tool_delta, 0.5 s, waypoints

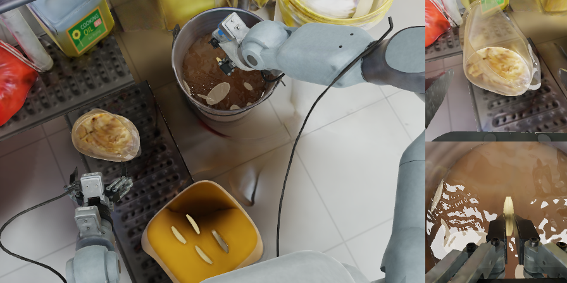R 27 1241 535, -27 92 27, 70 0 71, 9. L -260 1192 264, -12 55 83, 99 1 14, 101. Camera 1437, 0 97 26, 100 0 0

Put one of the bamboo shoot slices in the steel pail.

R479505579499498503491
